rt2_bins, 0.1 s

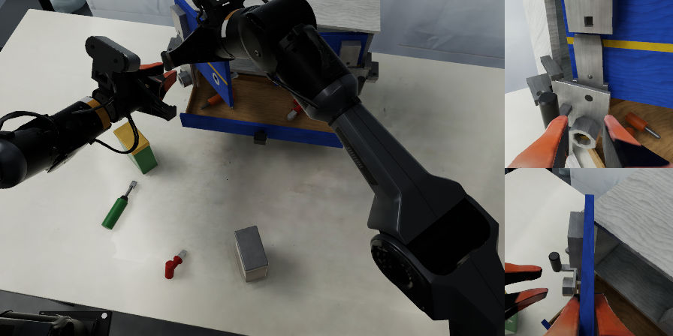R 441 127 291, 58 51 -64, 66 -75 -1, 8. L 437 212 201, 85 -42 -31, -45 -89 -1, 24. Camera 6 -3 704, 47 6 -88, 14 -99 1

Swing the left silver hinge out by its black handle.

0 128 128 125 128 128 128 255 128 128 128 128 128 128 195
